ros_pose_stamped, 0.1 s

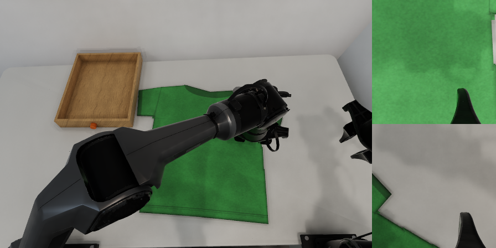R 206 -331 161, 16 -6 -99, -92 -37 -12, 31. L 275 -148 81, 19 -17 -97, -24 -96 12, 32. Camera 17 6 621, 49 2 -87, -3 -100 -4
right_pose: {position: {x: 0.2060, y: -0.3307, z: 0.1610}, orientation: {x: -0.823, y: 0.561, z: -0.084, w: 0.019}}
right_gripper: {position: 0.0309}
left_pose: {position: {x: 0.2753, y: -0.1482, z: 0.0809}, orientation: {x: 0.985, y: -0.113, z: 0.103, w: 0.073}}
left_gripper: {position: 0.0315}

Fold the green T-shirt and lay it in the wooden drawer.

right_pose: {position: {x: 0.2107, y: -0.3344, z: 0.1666}, orientation: {x: -0.801, y: 0.591, z: -0.086, w: 0.036}}
right_gripper: {position: 0.0317}
left_pose: {position: {x: 0.2871, y: -0.1601, z: 0.0860}, orientation: {x: 0.987, y: -0.081, z: 0.097, w: 0.101}}
left_gripper: {position: 0.0319}
